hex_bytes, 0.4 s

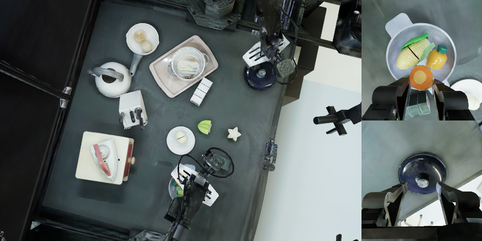R 273 1010 301, 13 97 -21, 86 0 51, 51. L 34 999 -100, -1 100 0, -78 -1 63, 30. Camera 1082, 0 99 10, 100 0 0

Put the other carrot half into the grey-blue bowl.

79781E9A980080080034F8007E896C800800800FFF
